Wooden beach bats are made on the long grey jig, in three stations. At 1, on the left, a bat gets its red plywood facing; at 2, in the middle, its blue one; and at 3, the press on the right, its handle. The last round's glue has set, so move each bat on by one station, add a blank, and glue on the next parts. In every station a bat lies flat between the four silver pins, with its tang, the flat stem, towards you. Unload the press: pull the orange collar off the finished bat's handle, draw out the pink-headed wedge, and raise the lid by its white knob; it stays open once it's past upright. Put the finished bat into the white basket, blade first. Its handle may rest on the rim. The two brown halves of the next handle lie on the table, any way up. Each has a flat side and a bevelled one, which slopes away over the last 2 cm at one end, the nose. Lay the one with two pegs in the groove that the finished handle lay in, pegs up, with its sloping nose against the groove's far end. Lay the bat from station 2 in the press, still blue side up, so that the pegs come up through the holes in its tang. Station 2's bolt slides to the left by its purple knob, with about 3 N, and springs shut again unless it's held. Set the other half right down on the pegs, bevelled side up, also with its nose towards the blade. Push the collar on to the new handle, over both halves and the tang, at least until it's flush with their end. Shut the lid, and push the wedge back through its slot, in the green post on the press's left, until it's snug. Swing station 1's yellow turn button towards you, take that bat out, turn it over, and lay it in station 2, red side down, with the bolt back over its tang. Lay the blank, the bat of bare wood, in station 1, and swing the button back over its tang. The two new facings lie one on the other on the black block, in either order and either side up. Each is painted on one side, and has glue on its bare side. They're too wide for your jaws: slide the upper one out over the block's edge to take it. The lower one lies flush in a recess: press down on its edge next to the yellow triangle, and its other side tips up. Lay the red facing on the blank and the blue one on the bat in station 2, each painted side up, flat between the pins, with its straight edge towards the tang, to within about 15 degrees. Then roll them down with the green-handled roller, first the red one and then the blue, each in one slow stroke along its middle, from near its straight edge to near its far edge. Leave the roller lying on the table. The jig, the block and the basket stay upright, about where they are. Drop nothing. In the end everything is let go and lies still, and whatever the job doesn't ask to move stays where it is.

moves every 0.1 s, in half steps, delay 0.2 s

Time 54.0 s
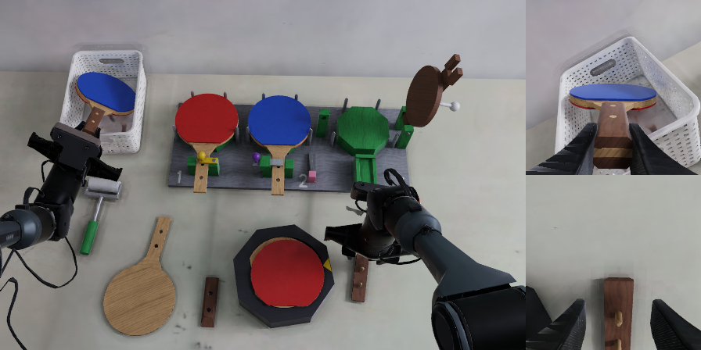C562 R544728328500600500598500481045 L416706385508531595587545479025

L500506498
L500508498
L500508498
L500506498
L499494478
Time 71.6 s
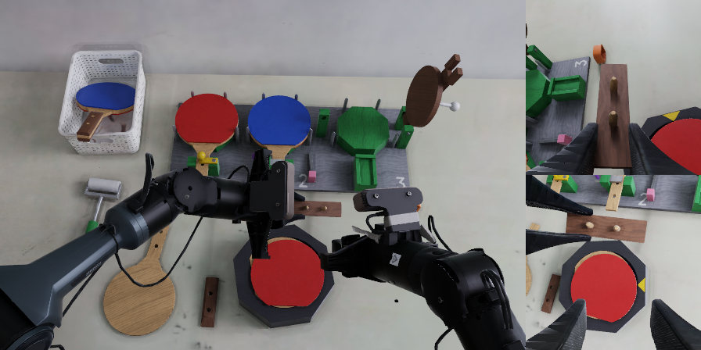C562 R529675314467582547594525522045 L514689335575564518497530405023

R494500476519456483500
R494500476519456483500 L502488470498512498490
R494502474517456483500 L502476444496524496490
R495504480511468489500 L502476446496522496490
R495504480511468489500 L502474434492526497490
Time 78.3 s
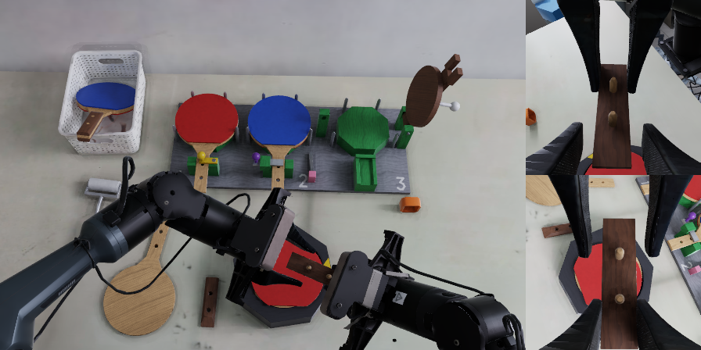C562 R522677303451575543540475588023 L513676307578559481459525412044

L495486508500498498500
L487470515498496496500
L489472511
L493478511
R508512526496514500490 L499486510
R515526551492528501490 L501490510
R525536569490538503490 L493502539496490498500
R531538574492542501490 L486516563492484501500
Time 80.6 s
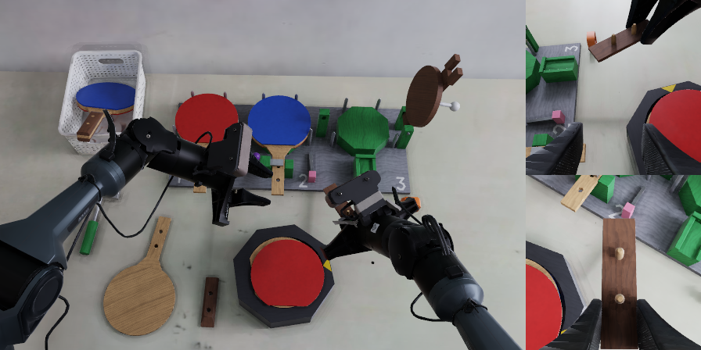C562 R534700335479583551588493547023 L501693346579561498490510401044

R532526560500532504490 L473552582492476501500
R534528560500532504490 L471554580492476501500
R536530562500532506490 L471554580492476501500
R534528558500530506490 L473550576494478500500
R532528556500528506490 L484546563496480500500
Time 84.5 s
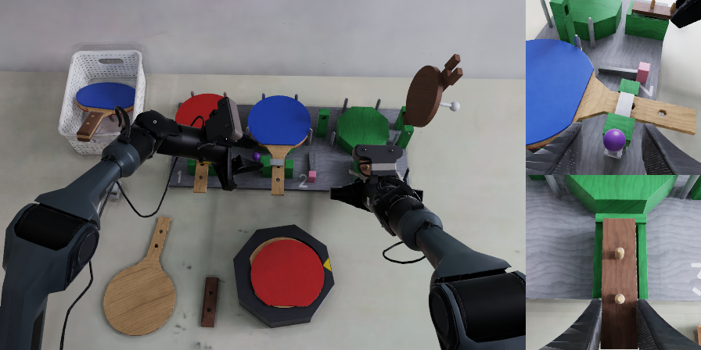C562 R548725362501583555600501497023 L496716375579560515519500402044

R500510496
R500508496
R500506498
R500506498
R500506498
R500506498
R500506498
R500504498
R500504498
R500504498
R500504498
R500504498
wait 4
R500502496
R500502496
R500502496
R500502496
R500502496
R500502496
R500502496
R500502496
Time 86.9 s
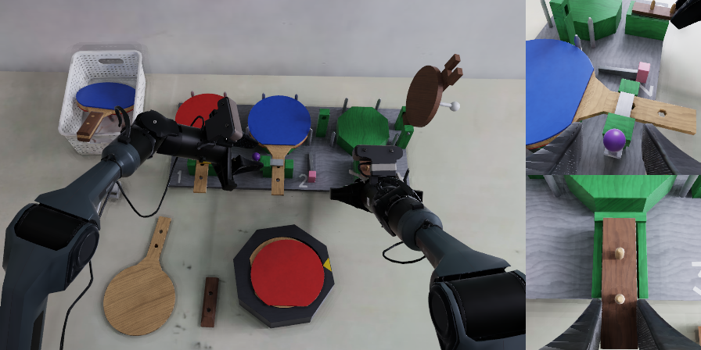C562 R549725362500583555600502497023 L496716375579560515519500402044

R500500496
R502500496
R502500496
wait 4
R502500496
R500498498
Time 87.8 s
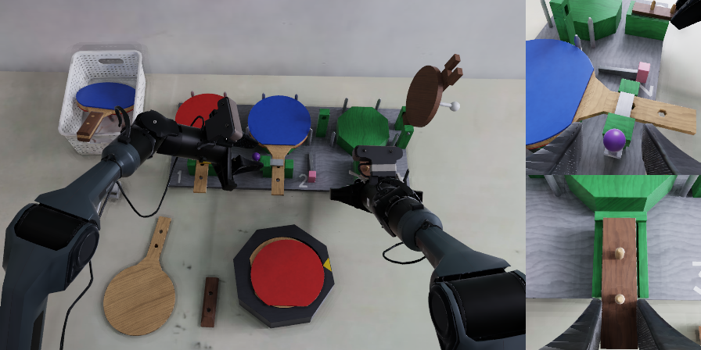C562 R549726362500583555600502497023 L496716375579560515519500402044

hold
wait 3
R502498500502500500521 L500500500500500500465
R500498500502502500521 L500500500500500500465
R500498500502502500517 L500500500500500500477
R497488512 L498498502500500500494
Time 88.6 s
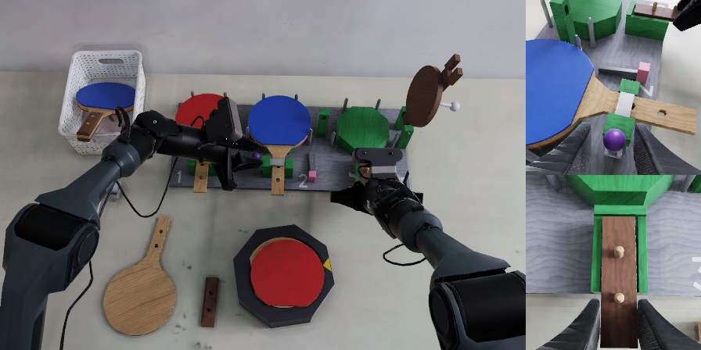C562 R549727360501584554600501497033 L496716375579560515519500402024

R495486514506498502500 L498500502500500500494
R495486514506498502500 L498498502502500500494
R495486512 L498498502502500500504
R494466500
R497446484502500500500
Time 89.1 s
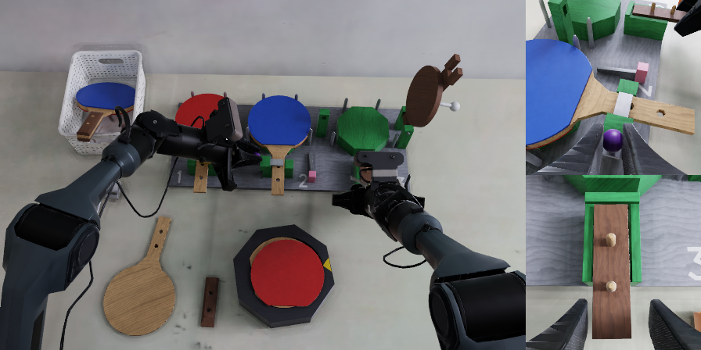C562 R550727359502585553600500496042 L496716375579560515518500402015

R483438481498500500500
R469444480494500500500
R443466494490500501500
R426478507488500501500
R432490509490502501500
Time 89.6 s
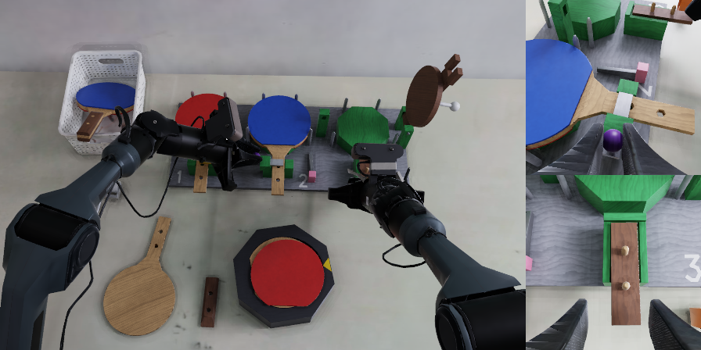C562 R546718358501584554600501496042 L496716375579560515518500402015

R430502509488504501500 L490500501
R426508509486504499500 L480502499
R427506511486504499500 L474502500
R422506509488504499500 L466504500498500500500
R422508505488504499500 L460504499
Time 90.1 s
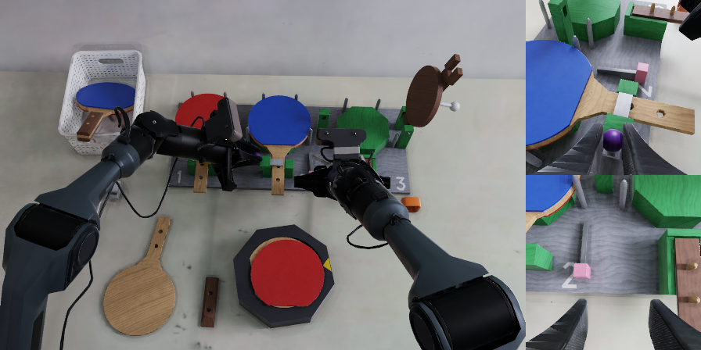C562 R530714362501587550600500498042 L496716375579559515518501402015

R428510505488506499500 L458504499
R452510501490504499500 L466504498
R462516499492504499500 L474504498
R470518498492504499500 L478504497
R470520498492506499500 L478504497
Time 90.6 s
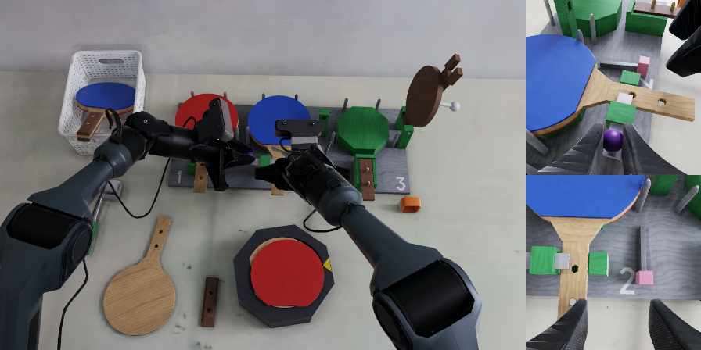C562 R514714364501589546600499498042 L493716375580558515518501402015

R474518498494504498500 L480504497
R478516495494504498500 L480504497
R484514497494502498500 L484504497
R486512497494502498500 L488504499
R488512497 L494502498
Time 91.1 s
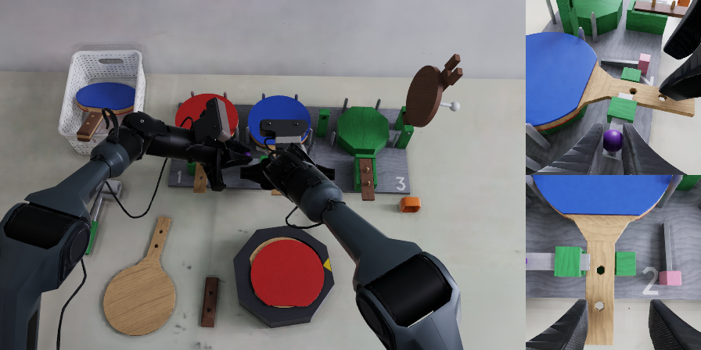C562 R508717365502590544600499497042 L491716375580558515518501402015

R488512497 L496504498
R490512497 L498504498
R494510494
R498510494
R502508494
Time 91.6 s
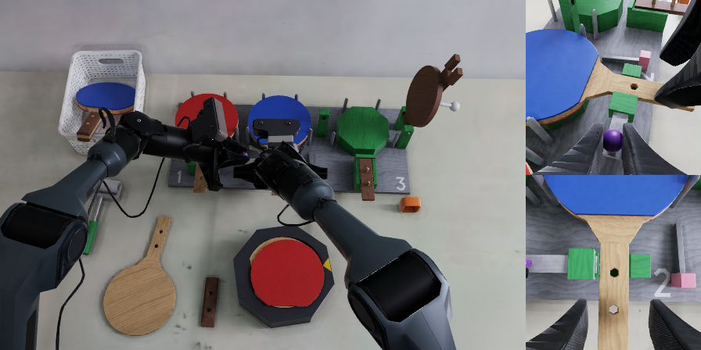C562 R506718366503590543600499497042 L490716375580559515518501402015

R504506496
R504506496
R504506496
R504506496
R502504498
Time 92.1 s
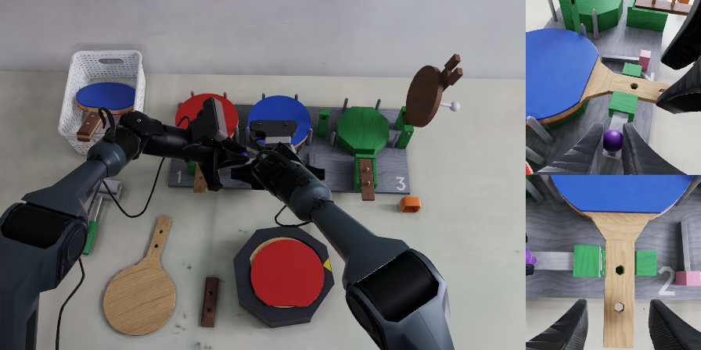C562 R505718365503591542600498497042 L490716375579559515518501402015

hold
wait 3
R500508506
R499512510
R499516512500500502500
R499510510
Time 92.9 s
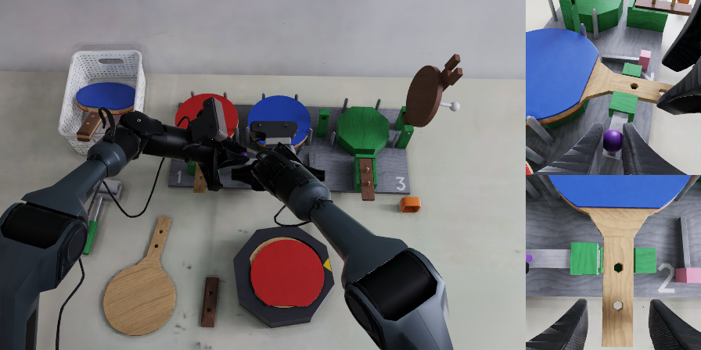C562 R505719365503591541600498497042 L490716375579559515518501402015

R501508512
R499508514
R499512516502498504500
R499510516
R501506512
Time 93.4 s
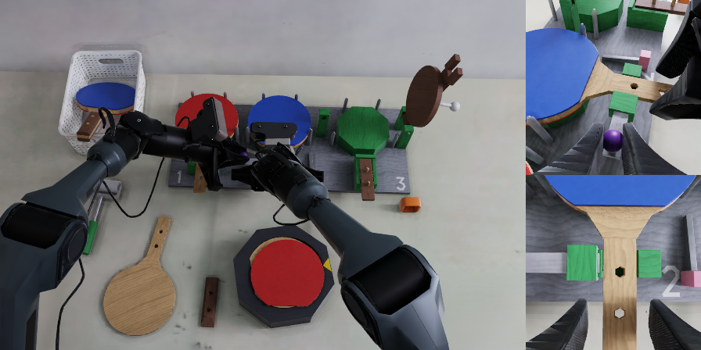C562 R505722366503592540600498496042 L490716375579559515518501402015

R501500510
R499498508
R498498506
R498498506
R500498506
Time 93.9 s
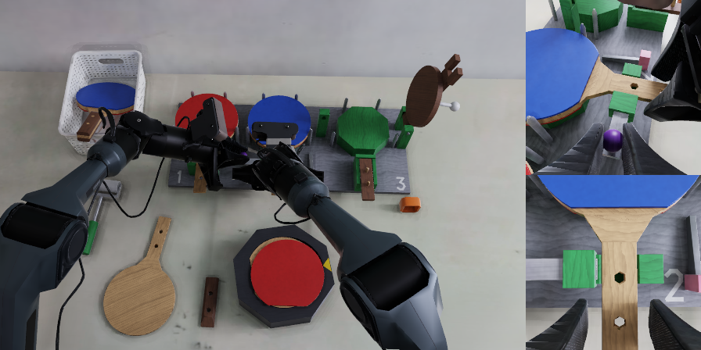C562 R505724367502592540600500495042 L490716375579559515518501402015

hold
hold
hold
hold
R498500498500500500460
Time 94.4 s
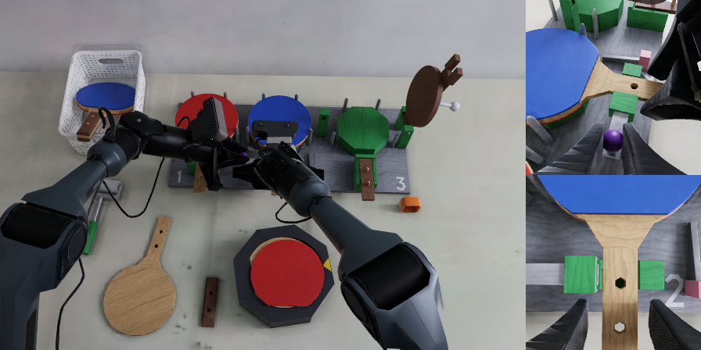C562 R505723368502591541600500496042 L490716375579559515518500402015

R500500498500500500460
R500500498500500500471
R500500498500500500477
R498500498500500500477
R498500498500500500477
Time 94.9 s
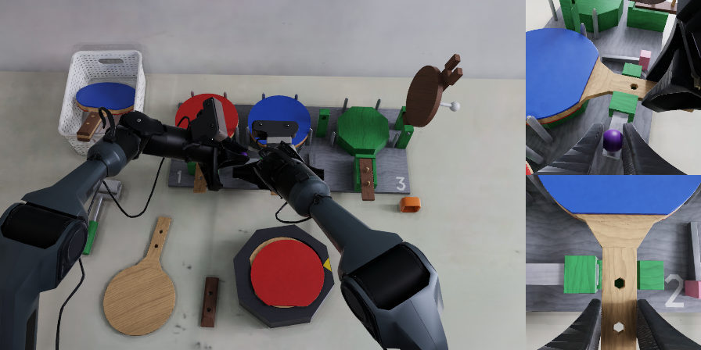C562 R505723368502591541600500496024 L490716375579559515518500402015

R500492498
R500484498502500502490
R500474498
R502464498504500504490
R500446506510500503490
R501430514514500505490
R501414520518500507490
R500398526523500509490
R501420522518500505490
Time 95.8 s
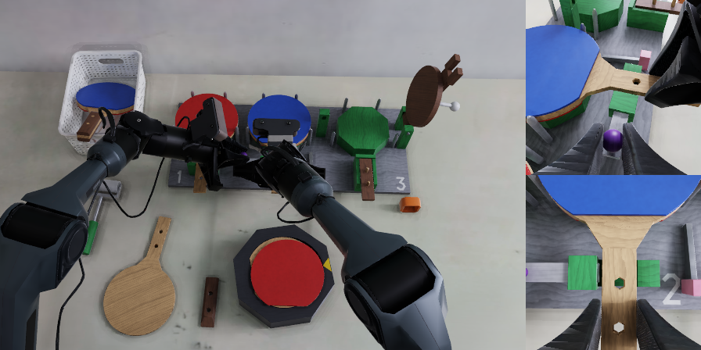C562 R505720368500590543600502496024 L490716375579559515519500402015

R503446518514500503490
R503464514510500501490
R503472512508500501490
R503474512506500502490
R503474510506500502490
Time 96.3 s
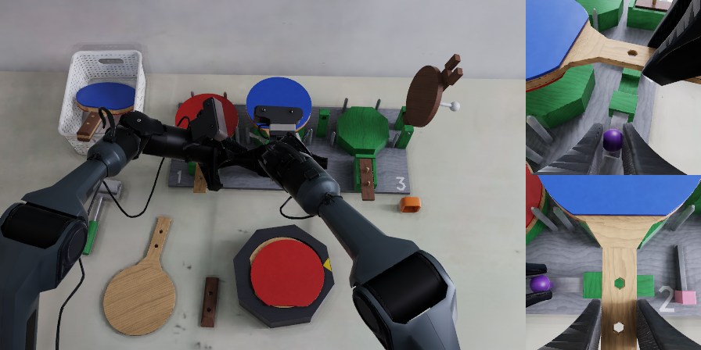C562 R505711370498588548600505496024 L490716375579559515519500402015

R503474510506500502490
R500480506
R500488504
hold
hold
hold
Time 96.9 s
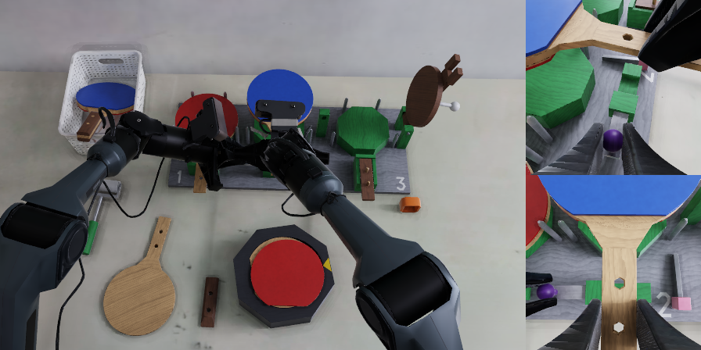C562 R505708371497586550600506496024 L490716375579559515519500402015

R522486499502500500490 L516500499
R544468497504500500490 L530502498
R570472495 L538500497
R584486494504500498490 L542500497
R586500492 L540500497
R584512490500500498490 L530500498
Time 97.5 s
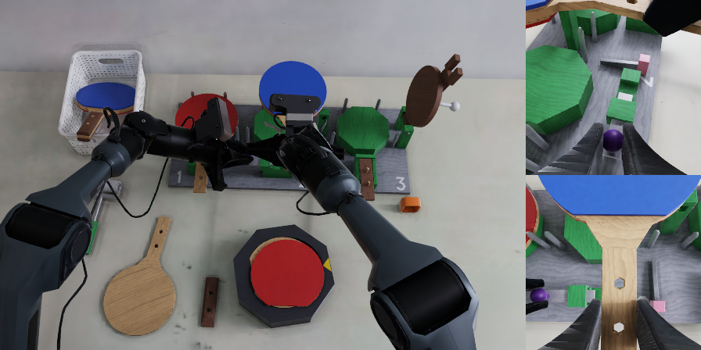C562 R511703371498585552600505496024 L492716375580559515518500402015

R582512491 L520500499
R582512491498500500490 L514502499
R558510492 L514502499
R555516488498500500490 L514502499
R561520484 L514500499
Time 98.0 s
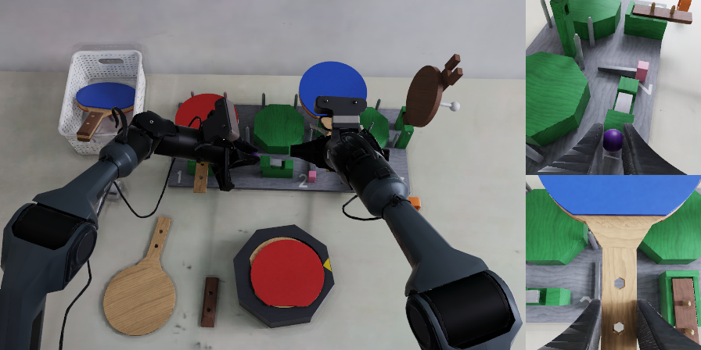C562 R531703370500585553600503495024 L495716375580559515518500402015

R571524481500500500490 L510500499
R549520487 L506502502
R535528488498500500490
R523534488496498500490
R521540487494496500490
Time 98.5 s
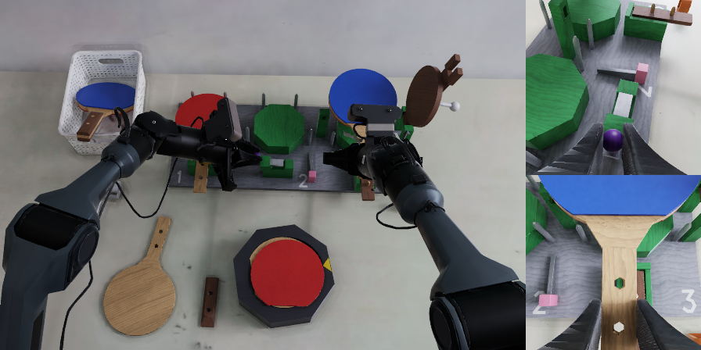C562 R545706368502585553600501495024 L496716375580559515519500402015

R521536489
R510536493
R502538496494500502490
R496538496494500502490
R496540494492500503490
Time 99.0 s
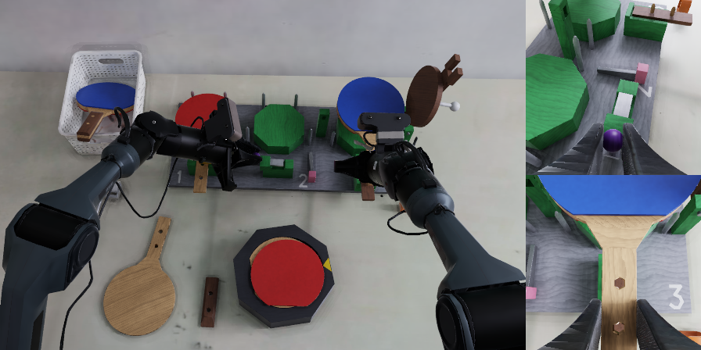C562 R549710366502586552600500497024 L496716375580559515519500402015

R496538494494500502490
R498538494494502502490
R498540494494502502490
R498534494494502502490
R498528494494502502490
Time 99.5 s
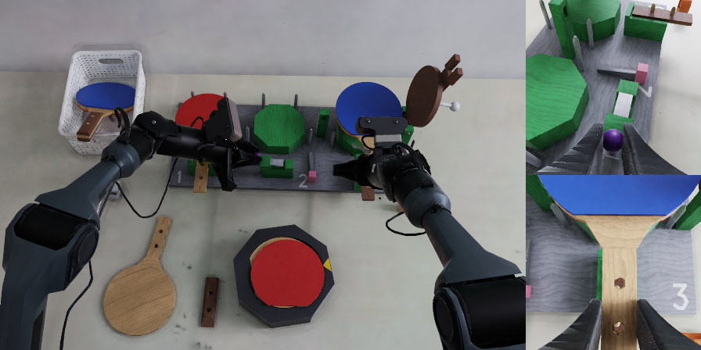C562 R549713366502586550600500497024 L496716375580559515519500402015

R498524494
R498520494
R498520494
R498520494
R498516494
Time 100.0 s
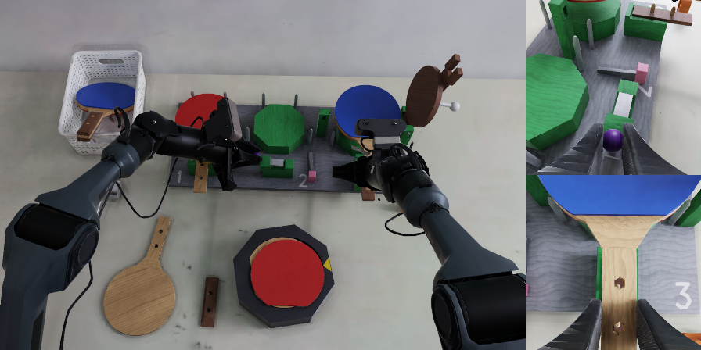C562 R549715366502587550600500497024 L496716375580559515519500402015

R498512496
R498506498
hold
hold
hold
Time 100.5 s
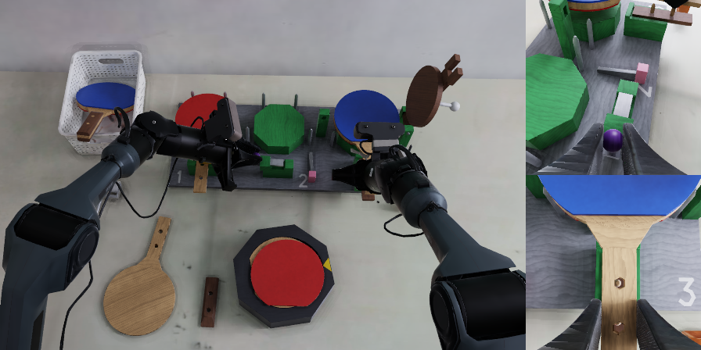C562 R549717366502588548600500497024 L496716375580559515519500402015

R500504500
R500510500
R500514502498500500490
R500518502
R500516502496500500490
R500514502
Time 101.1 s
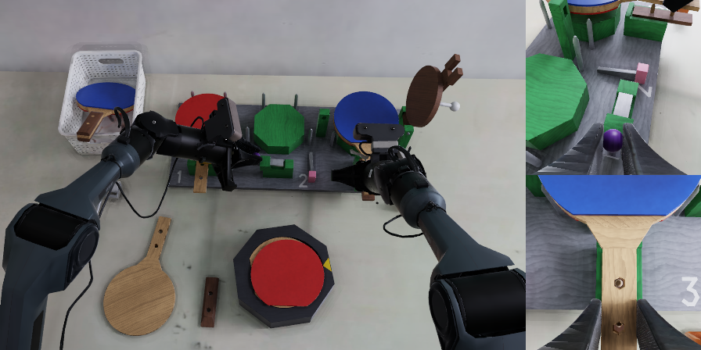C562 R549719366501588548600500497024 L496716375580559515519500402015

R500514502496500500490
R498516502
R500514502
R500508500
hold
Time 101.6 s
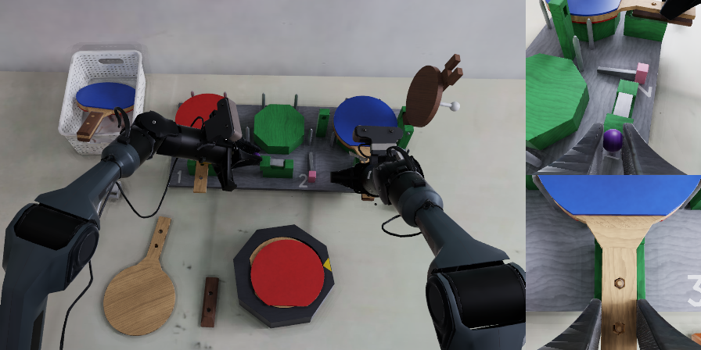C562 R549722366501589546600501496024 L496716375580559515519500402015

hold
hold
R500500500498500498522 L500500500500502500531
R500500500498500498522 L500498500500502500531
R500500500498500498518 L498494500500500500521
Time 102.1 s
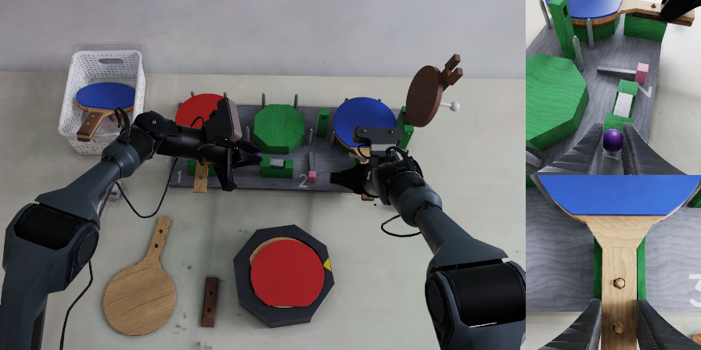C562 R549723366501589546600501496025 L496717375579559515518500402020

R500504496 L494472506
R500506494 L495468508
R500506494 L497472508
R502504496 L498480504
R501484488 L478476495498498500500
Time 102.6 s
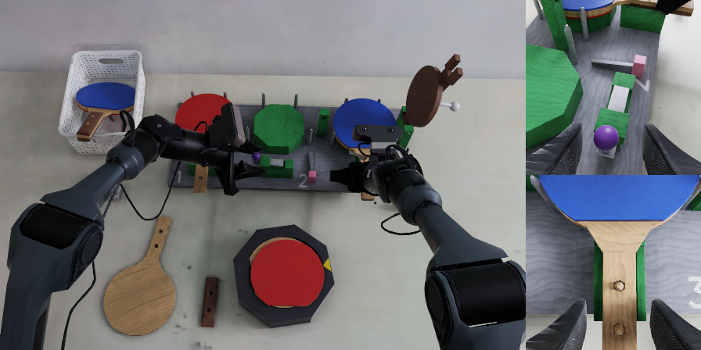C562 R549722366501589546600501495044 L497719374579560514518499402045

R502466476498500500500 L457466487496494502500
R500446468496500500500 L458474471489486509500
R500432466494500500500 L469490458483480515500
R495424462490498501500 L483508449477472522500
R493416460488498501500 L490518445476468526500
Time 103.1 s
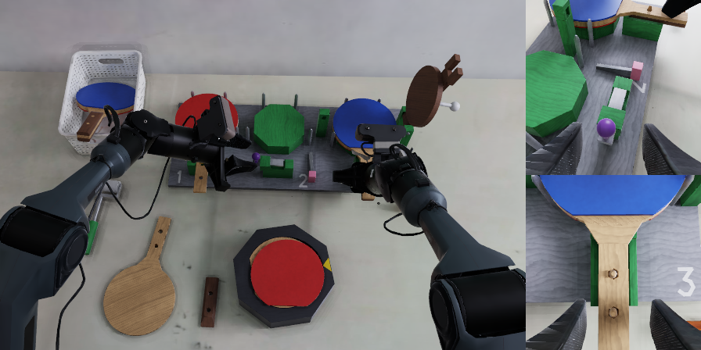C562 R550719364502590544600500494044 L493712373578560516521499402045

R492436472494498500500 L492522438476466526500
R493462484 L490522437478464524500
R494484494 L484522435480462523500
R496490498 L480522435480460523500
R496490500 L475522431480460523500
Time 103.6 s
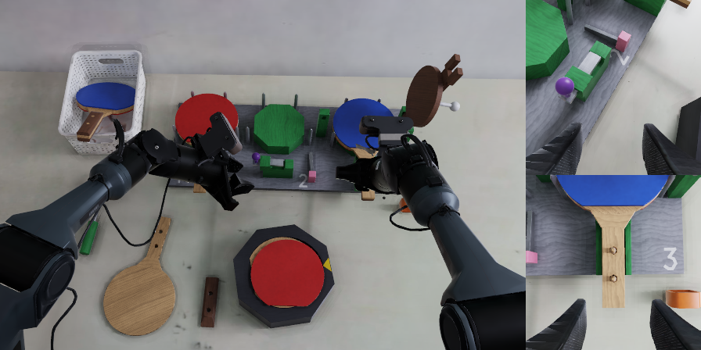C562 R549707358503592538600499494044 L490713360563575520544487411045

R496492500 L473520428481460521500
R498494500 L469518422483460521500
R498496500 L467518420483460519500
L476514445489472515500
L474514446491472513500
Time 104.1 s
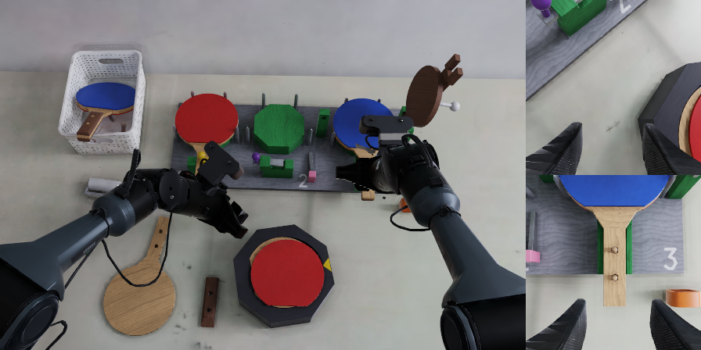C562 R549706358503592539600499495044 L485715345544587523568484428045

L472516438491472515500
L474516444491474513500
L474518440491472513500
L471522432489470515500
L474520442491476513500
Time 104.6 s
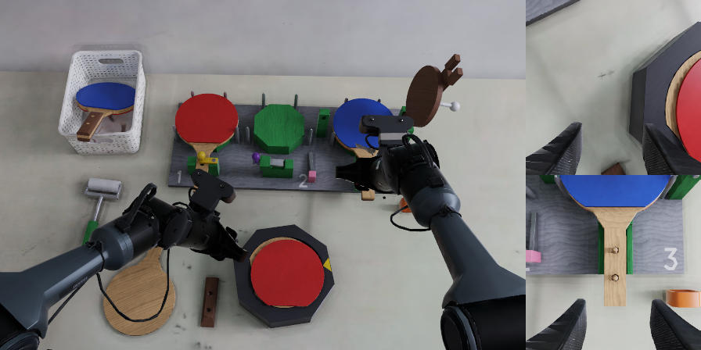C562 R549706358502592539600499495044 L480716333531592524583486446045

L474528438489472515500
L473532432489468517500
L480528445491474513500
L483530449493476513500
L485530453493478513500
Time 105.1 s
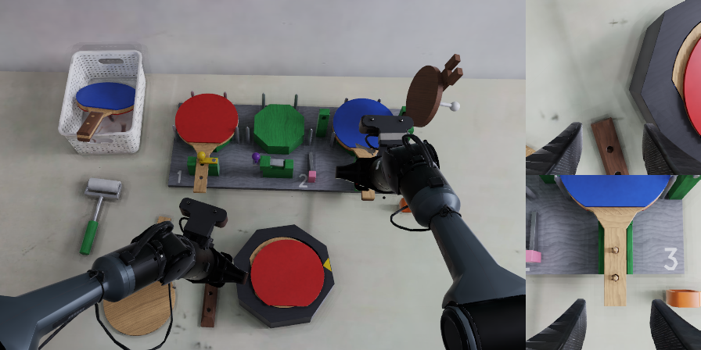C562 R549706358502592539600499495044 L476720320518596522593490465045

L485532453493476513500
L488526463495484510500
L488526469497486510500
L490526473497488510500
L488526473497488510500
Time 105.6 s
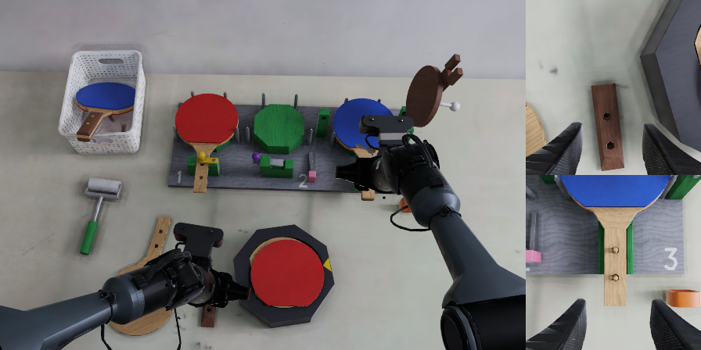C562 R549706358502592539600499495044 L475723312510597521598494481045

L488528475497490512500
L486528477497492512500
L486528477497492510500
L487526479497494510500
L487526481497494510500
